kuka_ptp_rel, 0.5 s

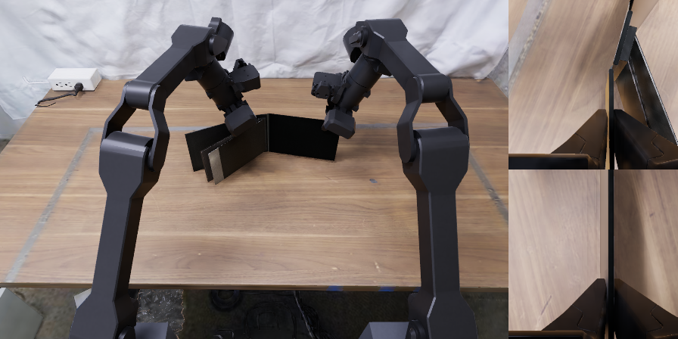R joints 5 134 131 -80 -21 -70, 473 -144 118, 9 36 -93, 97 -23 0, 2. L joints -16 135 132 -68 19 50, 492 49 125, 21 -40 -89, -93 -37 -5, 2. Camera -149 17 628, 69 1 -73, 0 -100 -1

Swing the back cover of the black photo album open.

R: PTP_REL {A1 0.04, A2 -1.02, A3 -0.65, A4 0.50, A5 0.10, A6 0.03}
R: GRIP(20.1)
L: PTP_REL {A1 -0.19, A2 -0.62, A3 -0.05, A4 0.08, A5 -0.37, A6 0.09}
L: GRIP(13.9)
